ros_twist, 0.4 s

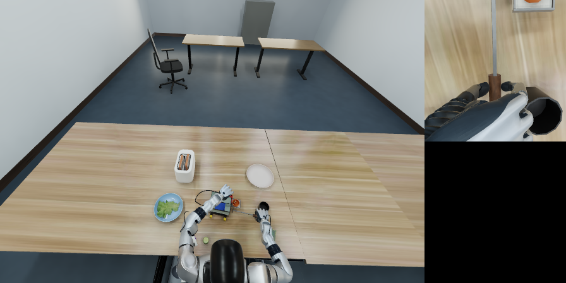R 317 -238 53, 11 20 -97, 98 -18 8, 16, tips 5 82 132, 6 112 133, -5 80 89, -20 82 88, -33 86 82. L 411 -51 132, 18 -19 -97, 70 -67 26, 15, tips -2 84 129, -4 113 130, 7 81 87, 20 83 85, 34 87 79. Camera -50 65 1147, 68 1 -74, 6 -100 3

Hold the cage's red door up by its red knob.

right_twist: {linear: {x: 0.001, y: 0.000, z: -0.067}, angular: {x: 0.01, y: 0.00, z: 0.00}}
right_gripper: {position: 0.000}
right_thumb: {thumb_x: 0.000, thumb_y: 0.000, thumb_z: 0.000}
right_index: {index_x: 0.000, index_y: 0.000, index_z: 0.000}
right_middle: {middle_x: 0.000, middle_y: 0.000, middle_z: 0.000}
right_ring: {ring_x: 0.000, ring_y: 0.000, ring_z: 0.000}
right_little: {little_x: 0.000, little_y: 0.000, little_z: 0.000}
left_twist: {linear: {x: -0.003, y: -0.005, z: -0.024}, angular: {x: 0.00, y: 0.01, z: -0.04}}
left_gripper: {position: 0.030}
left_thumb: {thumb_x: 0.000, thumb_y: 0.000, thumb_z: 0.000}
left_index: {index_x: 0.000, index_y: 0.000, index_z: 0.000}
left_middle: {middle_x: 0.000, middle_y: 0.000, middle_z: 0.000}
left_ring: {ring_x: 0.000, ring_y: 0.000, ring_z: 0.000}
left_little: {little_x: 0.000, little_y: 0.000, little_z: 0.000}
